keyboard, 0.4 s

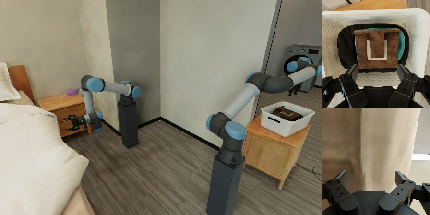R -791 790 1348, -87 8 -49, -7 -100 -4, 85. L 1103 569 1481, -1 100 0, 87 0 50, 72. Camera 1338, 0 42 91, 100 0 0

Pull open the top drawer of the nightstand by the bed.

R> a20 f22 w101 i1 e10 l1
